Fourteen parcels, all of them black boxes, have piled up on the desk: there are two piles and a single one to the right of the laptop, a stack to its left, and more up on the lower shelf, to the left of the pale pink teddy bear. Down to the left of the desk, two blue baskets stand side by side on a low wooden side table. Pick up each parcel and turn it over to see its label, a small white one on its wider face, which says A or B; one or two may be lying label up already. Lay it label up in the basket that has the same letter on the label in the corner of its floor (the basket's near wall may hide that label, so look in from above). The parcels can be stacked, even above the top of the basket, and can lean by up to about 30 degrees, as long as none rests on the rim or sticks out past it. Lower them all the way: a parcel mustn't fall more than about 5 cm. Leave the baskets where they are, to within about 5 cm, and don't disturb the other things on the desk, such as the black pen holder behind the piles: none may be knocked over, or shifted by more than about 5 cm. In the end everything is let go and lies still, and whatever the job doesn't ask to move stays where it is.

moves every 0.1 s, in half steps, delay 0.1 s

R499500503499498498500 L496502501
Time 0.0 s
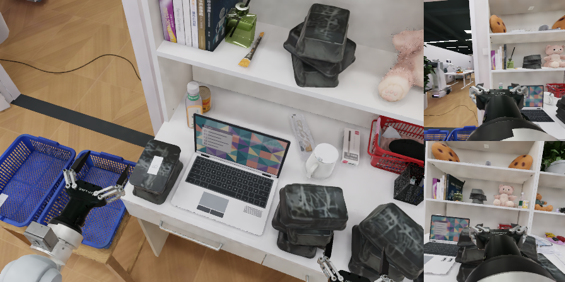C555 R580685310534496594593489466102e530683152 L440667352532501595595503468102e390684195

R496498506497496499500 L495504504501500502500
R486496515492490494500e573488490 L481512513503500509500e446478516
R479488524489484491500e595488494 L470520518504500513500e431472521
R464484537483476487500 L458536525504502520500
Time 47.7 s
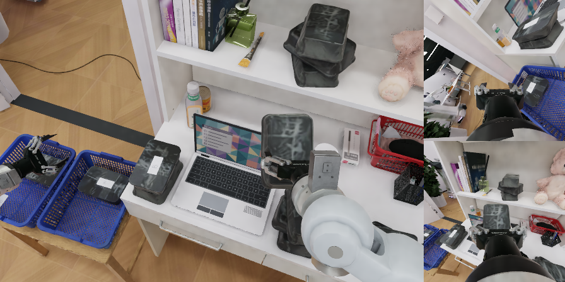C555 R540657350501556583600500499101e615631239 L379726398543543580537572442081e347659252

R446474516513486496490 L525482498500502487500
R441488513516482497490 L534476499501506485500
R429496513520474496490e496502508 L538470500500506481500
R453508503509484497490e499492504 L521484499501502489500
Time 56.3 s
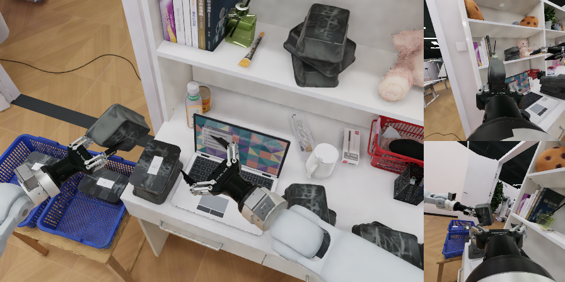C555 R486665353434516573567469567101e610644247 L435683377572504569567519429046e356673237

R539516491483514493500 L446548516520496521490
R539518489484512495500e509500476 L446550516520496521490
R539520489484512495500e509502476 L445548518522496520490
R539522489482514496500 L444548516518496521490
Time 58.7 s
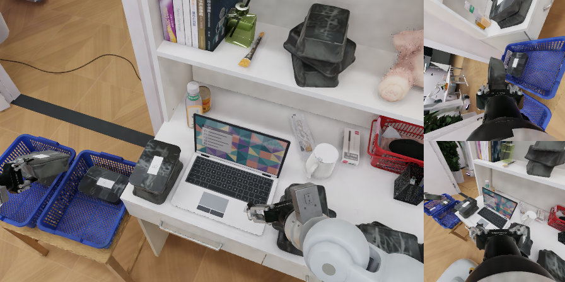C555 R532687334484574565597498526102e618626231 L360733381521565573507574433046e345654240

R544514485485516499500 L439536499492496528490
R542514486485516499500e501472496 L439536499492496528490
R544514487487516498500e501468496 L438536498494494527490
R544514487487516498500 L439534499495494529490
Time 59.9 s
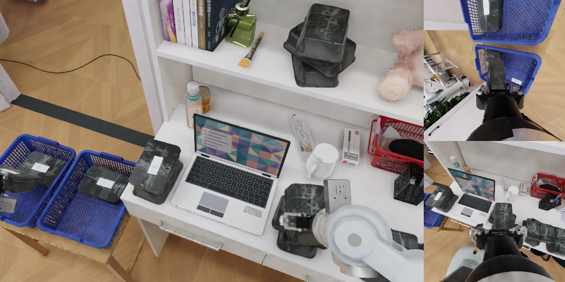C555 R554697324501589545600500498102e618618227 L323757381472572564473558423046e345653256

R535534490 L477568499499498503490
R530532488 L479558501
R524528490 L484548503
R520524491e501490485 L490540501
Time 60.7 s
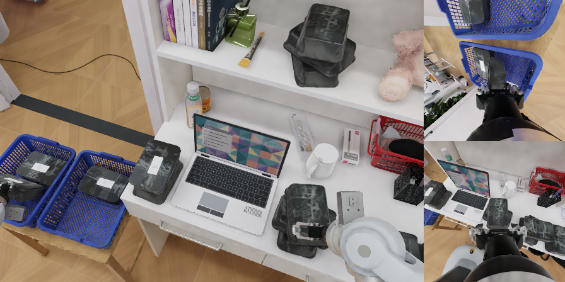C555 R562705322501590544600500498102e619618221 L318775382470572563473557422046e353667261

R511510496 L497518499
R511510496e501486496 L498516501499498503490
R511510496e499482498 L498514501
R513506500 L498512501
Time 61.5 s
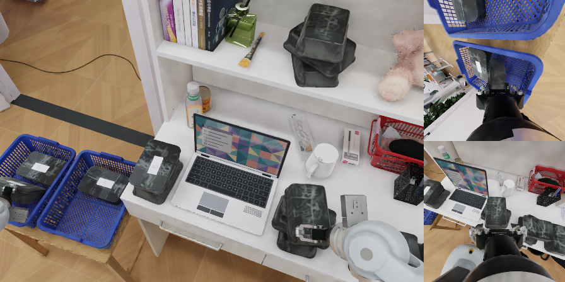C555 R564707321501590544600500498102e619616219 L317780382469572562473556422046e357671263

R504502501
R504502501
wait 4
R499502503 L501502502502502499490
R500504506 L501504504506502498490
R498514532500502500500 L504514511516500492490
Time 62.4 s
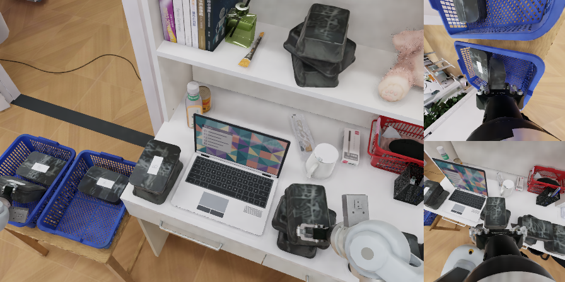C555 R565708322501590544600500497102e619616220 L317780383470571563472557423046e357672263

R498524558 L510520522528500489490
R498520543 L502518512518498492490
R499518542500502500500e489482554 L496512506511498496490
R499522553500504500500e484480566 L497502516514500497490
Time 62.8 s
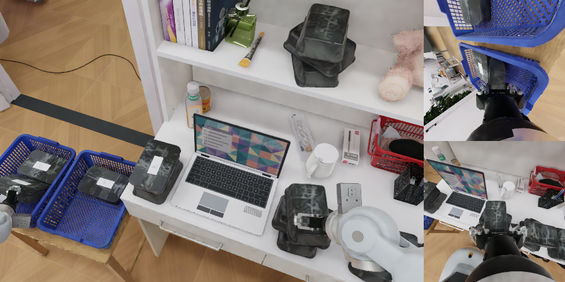C555 R565712330501590544600500496102e618616229 L319784386474563573476569431046e361677263

R501520548 L499506504506500498520
R501520535 L495500497500498500520
R499526517 L492486490491500503518
R499526509 L492478482483500506506
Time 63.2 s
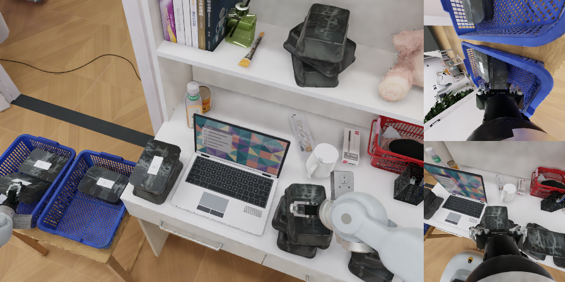C555 R565715339502589545600500494102e615614239 L319784386474562574477570433062e362678264

R497530503e492494522 L489462479476502510500
R497530503e492494522 L496458474470502510500
R501520502 L497448478474504504500
R499512503 L502446480480504496500
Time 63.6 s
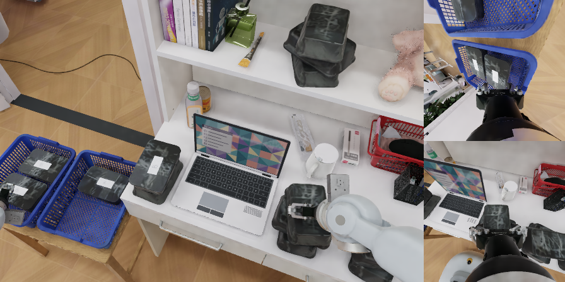C555 R565721340502590544600500494102e614614242 L315778379469574560473554420065e354668261

R497508499498500501460 L504442486489504485500
R497504499498500501460 L512434498500506475500
R496488499500500500460 L523436505505506471516
R494474500500498500460e498474501 L535438509506504468516
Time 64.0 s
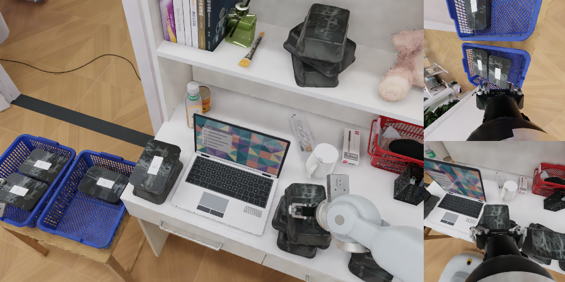C555 R566722340503590544600500494100e614614243 L317766376482581556478552417068e347655259

R492476503500498500460e497472503 L524462509504504482511
R484458508506494500490 L530462515504504482500
R468442506511490501490 L556454517507502470500
R446428516520484502490 L561438524509502470500
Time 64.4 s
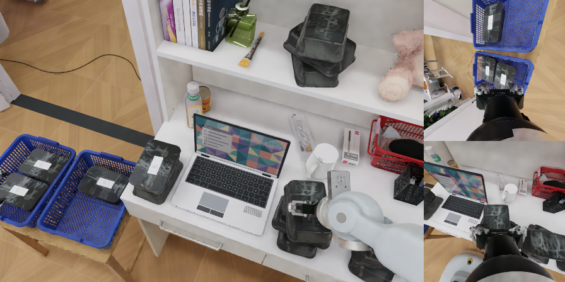C555 R564716341501589546600500496100e614610242 L325757378499581559487558420081e344649257

R429426522528478501490 L566440522508504468500
R427438514526480502490 L557450519506504473500
R433448508520484504490 L543460515506502479500
R437450508520486504490 L542464513506502479500
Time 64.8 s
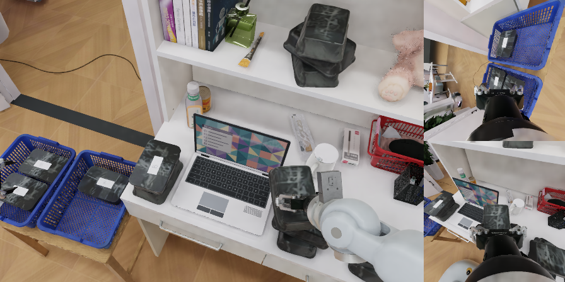C555 R552703344494580560600501509100e615609238 L338746382516576563499564423081e343647255

R460466507513492502490 L527480506504502486500
R459468503513490502490 L524478509504502488500
R448456509520488502490 L535470509504502482500
R437452506520488504490 L540464514504502480500
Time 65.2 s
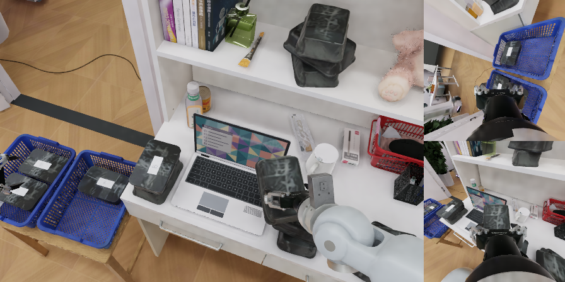C555 R543695346488571569599500516100e615609238 L345741384526572564506566425081e343648254

R454468503513492502490 L527474510504500486500
R454470501511490503490e500514506 L527474510504500486500
R442458504518488503490e501518508 L537470511504502482500
R437452506520488504490 L541464516506502479500
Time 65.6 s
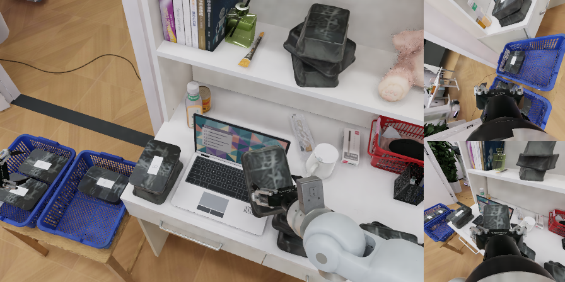C555 R533687348482563576597500523100e615610239 L352735386535567566513566426081e344649254

R454470501513490502490 L527474510504500486500
R454470501513490502490 L524476509504500486500
R442460504518490503490 L535470511504502482500
R434454505520488502490 L540464514506502479500
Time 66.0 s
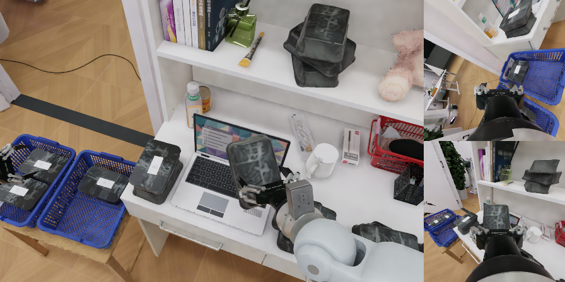C555 R524679349477552582596498529100e615611241 L359729388544560567521566428081e344651254

R452468501513490502490 L526478508504502486500
R454468503511490503490e496516514 L525480506502502487500
R444460504518488503490e494520521 L535470509504500482500
R434454505520486502490 L542466511506502479500
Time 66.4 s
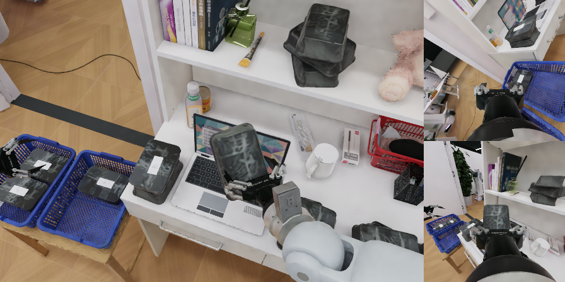C555 R514671351470542586594495535100e613613245 L366723390551552568528565429081e345653255

R454472501511490503490 L532478506504502486500
R453472505515490501490 L534474508504502486500
R442468509519486500490 L551464508506502479500
R441474507517484501490 L552462510506502479500e514532497
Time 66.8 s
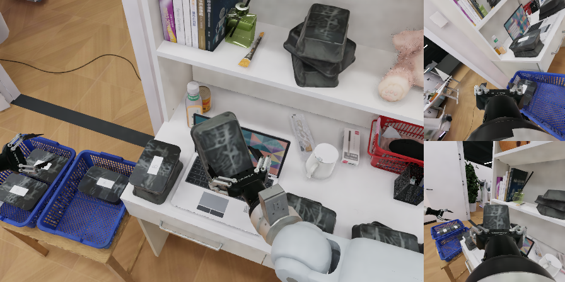C555 R504664352463531587590491542100e611614250 L374717392558543569536563431081e346656255

R449482513519484500490e491526524 L555464507504504480500e516536499
R450492515518482498490e489532525 L556458511505502477500
R454498515515484499490 L554458511508502478500
R456496519516484499490 L555464507505504477500
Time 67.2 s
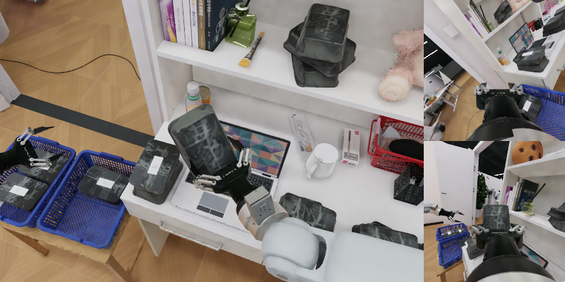C555 R493660354452519585584484551100e609618255 L385709394566531569544559432081e349662255

R453498518518480498490 L559462506505504477500
R457502516516482499490 L555462507506504479500
R460502520518484498490 L558464508505504477500e527542504
R454502520518482498490 L559462508505502477500e533548504
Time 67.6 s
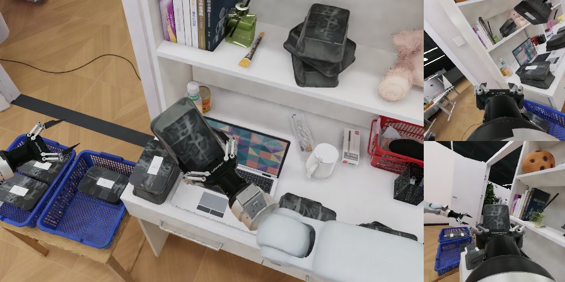C555 R484659358441508580577475559100e606621261 L397701395572517568551553432081e352667255

R458504518516482497490e480526528 L555462507505502477500
R458500518518482496490e480528528 L554456509508504478500
R458496520516484499490 L554462509506502479500
R462498519515486499490 L550470504504502482500
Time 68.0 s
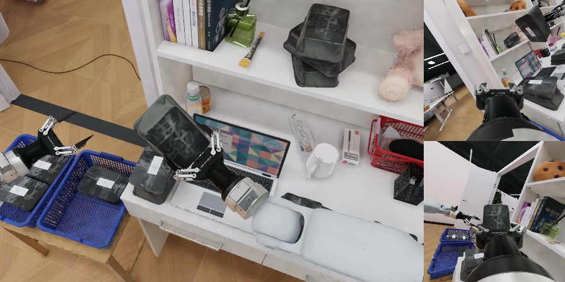C555 R475659361430500571567465565100e602625267 L409694397574503567558547433081e358675257

R475498513510490499490 L533478504503502489500
R480498511508492499490 L525480504503502491500e525526504
R480496509508492499490 L525482504503502489500e527530506
R480500509506494500490 L520484504503500489500
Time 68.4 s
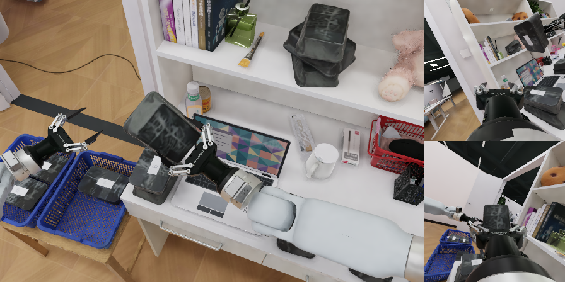C555 R470659363425495566562459568100e598626271 L416689397576495565561543433081e362680258

R483498506506494500490 L515486506502500493500
R484498503504494501490 L514490504503500495500
R487496504504496501490 L513490502503500495500
R489498504 L511492501
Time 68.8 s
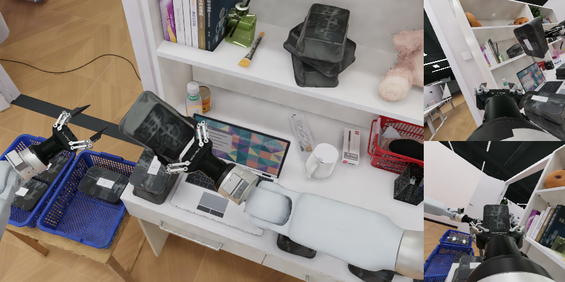C555 R467659364422493562559457568100e596627274 L419687398575490565563540433081e365683258

R488496502504496501490e495514504 L511490503501500496500e518516503
R486496503504496501490e495514504 L512490504500500494500e520520504
R491496503 L508492504
R494494500 L501494502
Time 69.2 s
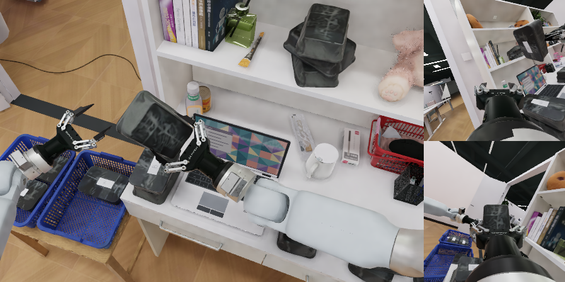C555 R465659365421492561557455568100e595629275 L422686398575488565563538433081e368685258

R496494499 L498496501
R496496499
R496496499
R496496499
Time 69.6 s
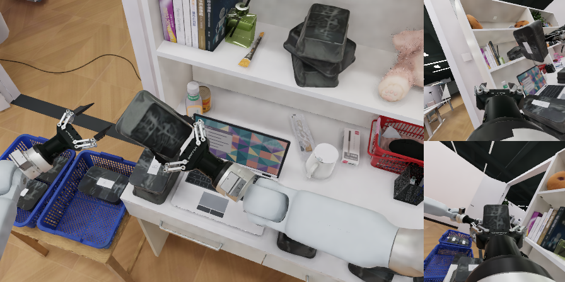C555 R465659365421491561557455568100e595629275 L422685398575488564564539433081e368685258

R496496499
hold
hold
hold
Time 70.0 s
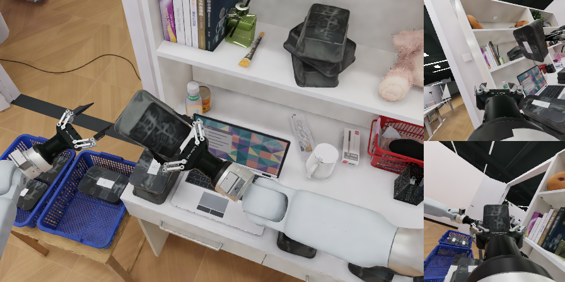C555 R465658365421491560557455568100e595629275 L422685398575487565564539433081e368685258

hold
L503498497
L506496494497500497500
L522484472489502493500
L535472453482502489500
L539468451484504491500
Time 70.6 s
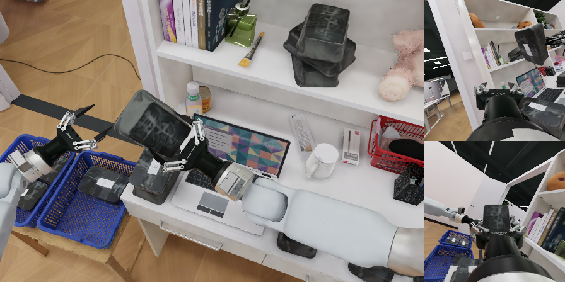C555 R465658365421491560557455568100e595629275 L424684395574489566566531431081e367685254

L540466451487504492500
L540464449482502489500
L547464444482504489500
L546462442482504489500
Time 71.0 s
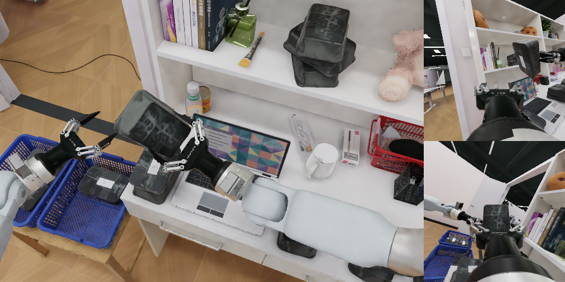C555 R465658365421491560557455568100e595629275 L431678385574492566567516427081e364684244

L544462443482504489500
L544462443482504489500
L545462445482502489500
L544464443482502489500
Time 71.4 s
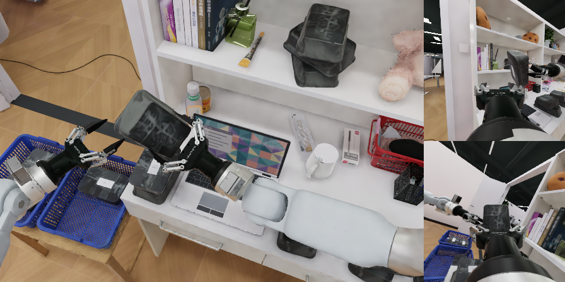C555 R465658365421491560557455568100e595629275 L439671374575496566566498425081e364682235

L544462443482504489500
L544462443482504489500
L545462445482502489500
L543466446482502489500
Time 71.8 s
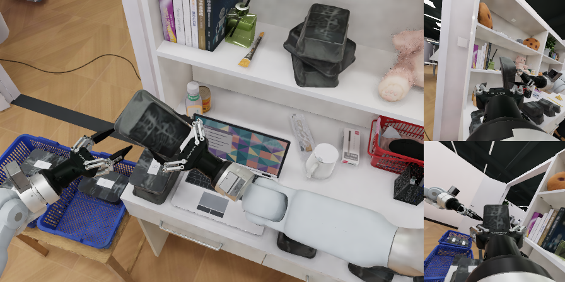C555 R465658365421491560557455568100e595629275 L447665363575500566565481426081e365682229

L556470471486504490500
L569476498491502492500
L549486502495502497500e481490532
L539492510e469478540
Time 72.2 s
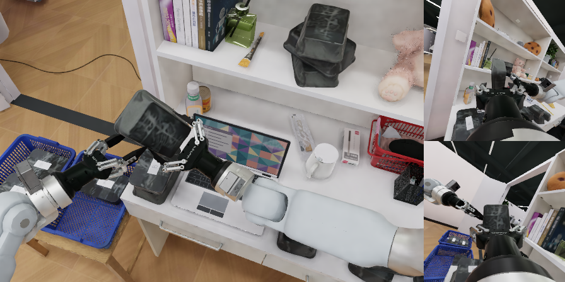C555 R465658365421491560557455568100e595629275 L457660359576502566563469429081e367684229

L539502527
L530502521
L515500512
L506500504502500499460e482484510
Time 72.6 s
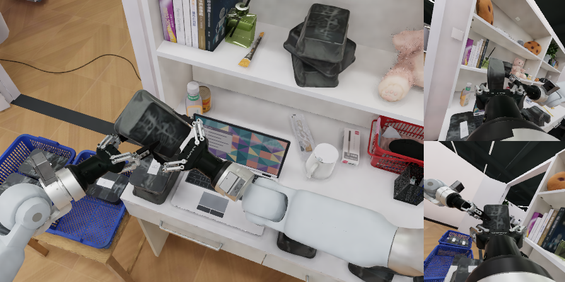C555 R465658365421491560557455568100e595629275 L463660363576503565562469428081e364682237

L503500501502500499460e483482506
L502506499498502501460
L502502499500502500460
L502502499500500500460
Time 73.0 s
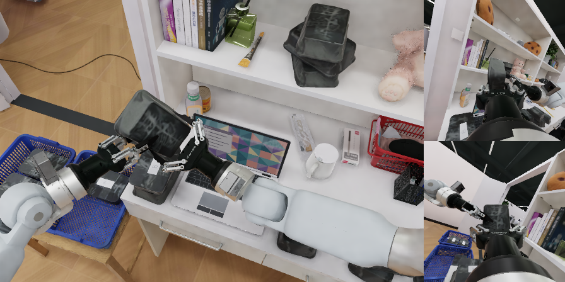C555 R465658365421491560557455568099e595629275 L464660363576502565562469428046e362681238

L502502499500500500460
L502500499500500500460
R501500497502498499514 L500500500
R501498497 L500502500
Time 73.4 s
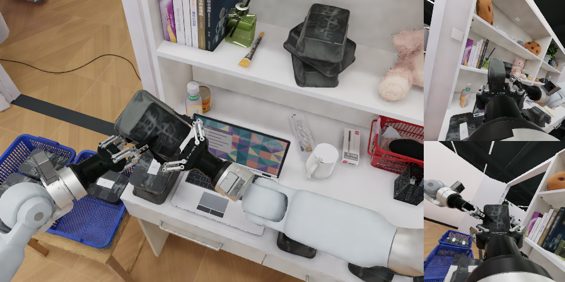C555 R465658365421491560557455568099e595629275 L464660363576502565562469428046e362680238

R511496488 L491506511
R520492478 L480508522e484482514
R539496470497500497500 L465520535505498509490e476474516
R551502464494500496500 L454534539508498516490
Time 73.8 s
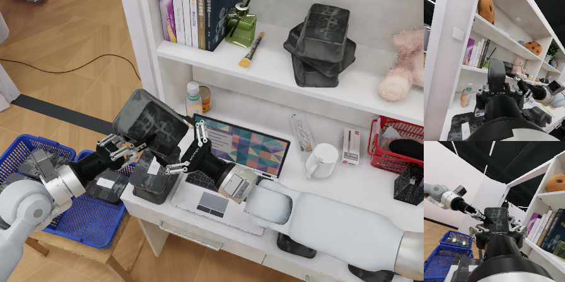C555 R467657362420491560557455569101e598628272 L461662366576503565562470428046e360679239

R552504468494502496500 L454532539507496515490
R553516476493500492500e539494445 L454534534511496520490
R559526480490498489500e536496444 L454538528515496527490
R570528489488502489500 L451542529518494530490
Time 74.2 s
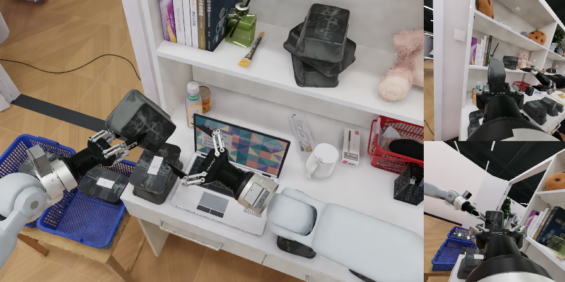C555 R477659356420498560554455571101e605625262 L453670373574509566567485427046e356674242

R568530490488502489500 L452542527518494530490
R566532489490500489500 L452544527516496530490
R568532488488500489500 L452542527516496530490
R571532491488502489500 L452542527516494530490
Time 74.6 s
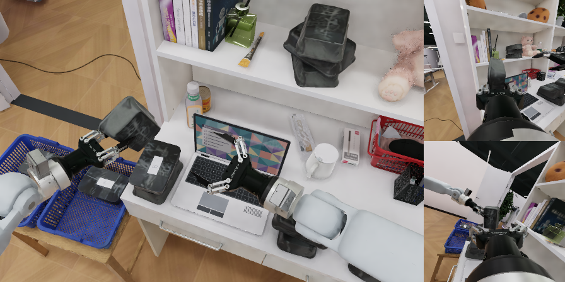C555 R490666353420509559550458575101e611623252 L443679378569516570570511429046e353669242

R569532492490502489500e521500449 L454542526516494530490
R569534492487502487500e519504449 L456544525516496528490
R571532493488502489500 L454544526516496528490
R571530491490502489500 L452546527516494530490
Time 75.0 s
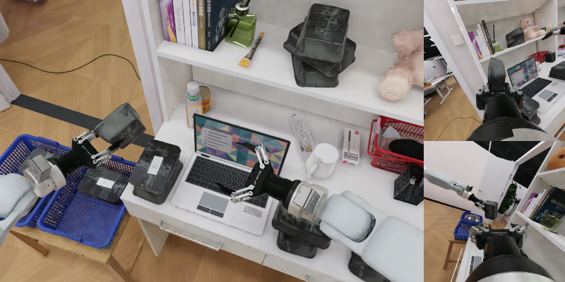C555 R503672351421521557547460579101e615622242 L434689383562522575567535434046e350665243

R573532492490502489500 L454544526516494530490
R571532491488502489500 L456544525514496529490
R571534493488502489500 L454544526516496528490
R571532491488502489500 L451542525514494529490
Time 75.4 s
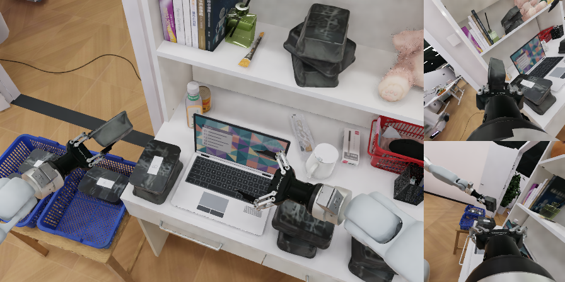C555 R516679348423532555544464582101e617620235 L425698388554526580559557442046e349663245

R573534492487504487500e508508466 L450542521511494528490
R573532490489502487500e506510468 L447536518508494523490
R571530491490502489500 L442538511503494520490
R571534491488502489500 L440534510503494520490
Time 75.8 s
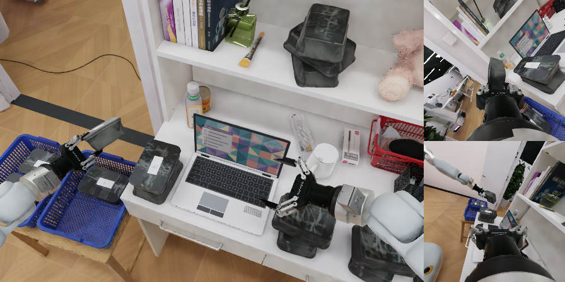C555 R530685345426543552541467585101e618620229 L414707392545530584548571449046e348661246

R571532491488502489500 L440534510503492520490e499498496
R575532490488502489500 L438534510500492519490e499500498
R572532489490502489500 L439534508499492517490
R573530486490502489500 L435536509500492519490
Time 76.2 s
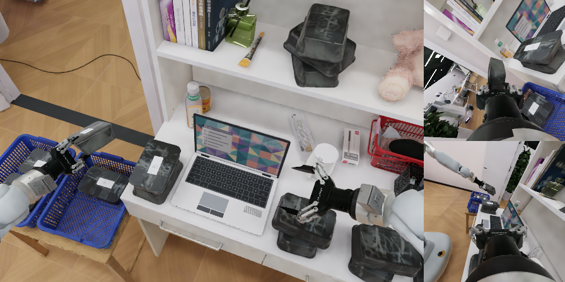C555 R543692343430553548539472588101e618620226 L402715394537535586540578452046e347660246

R572528482488500489500 L438534510500492519490
R575526483491502491500e503512482 L439534508500492519490
R574526482491502491500e502514480 L439534508500494519490
R573526478489502493500 L437534508500494519490
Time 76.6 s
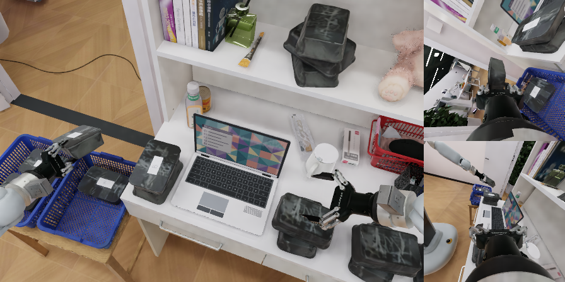C555 R556697339434561543536475590101e619620224 L390722395527539588531583453046e347659246

R571524478491500492500 L435534509500492519490
R573524478491500491500 L438532510502492518490
R575526477491500491500 L438532510502492518490
R573522478491502491500 L438534510500492519490
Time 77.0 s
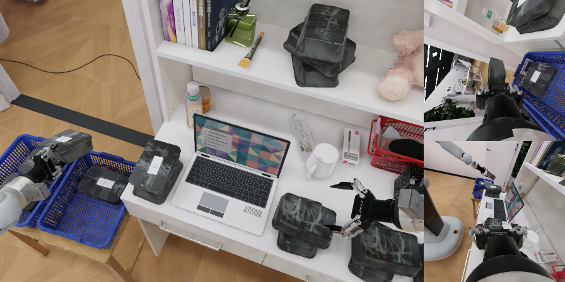C555 R570702334437568538534480592101e619621222 L378730396517542589521587455046e347658248

R574524475491502491500 L438532510501492521490
R572524476491500491500e500512494 L438530510501492521490
R573524478491500491500e501514496 L437532508500492519490
R570524477491502492500 L437532508502492518490
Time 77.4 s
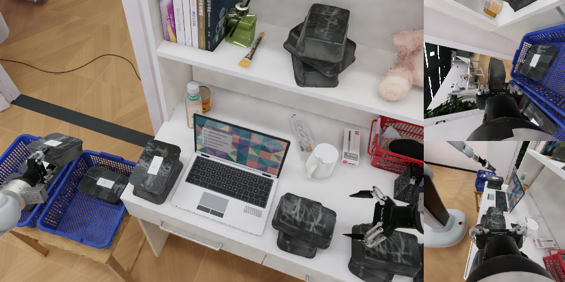C555 R583707329442574533532484593101e619621221 L366738398506544590510589455046e348660251

R571526474491502492500 L435534509502492518490
R571526474489500493500 L437538506499492517490
R571528474489500491500 L435534507500492519490
R570528477491500491500 L435534509500492519490
